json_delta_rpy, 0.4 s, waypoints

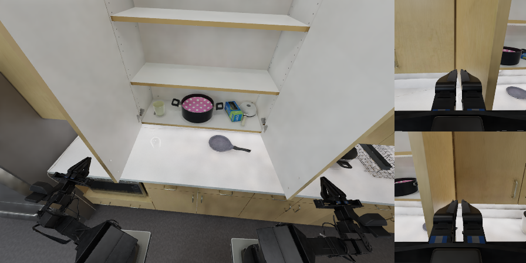R 245 -531 525, 98 5 17, 5 -100 -1, 5. L 283 459 523, 98 -14 16, -14 -99 3, 5. Camera -75 -11 1087, 71 1 -71, 4 -100 3

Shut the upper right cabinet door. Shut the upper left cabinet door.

{"right": {"position": {"x": 31.5, "y": 46.7, "z": 9.0}, "rotation": {"roll": -0.6, "pitch": -0.4, "yaw": 8.7}, "grip": 0.06}, "left": {"position": {"x": 35.5, "y": -42.3, "z": 10.6}, "rotation": {"roll": 0.8, "pitch": -0.4, "yaw": -9.5}, "grip": 0.05}}
